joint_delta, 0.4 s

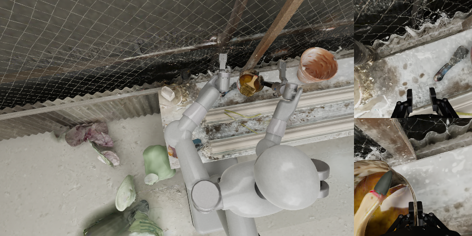R joints 32 -4 31 -80 -47 68 48, 587 -335 129, 62 9 -78, -14 -96 -22, 5. L joints -78 7 76 -61 -127 49 62, 596 -13 226, 42 -14 -90, -24 -97 4, 28. Camera 98 322 1357, 27 -5 -96, -17 -99 1

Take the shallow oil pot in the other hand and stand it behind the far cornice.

R514528564527510481477495 L497501508500495497497501
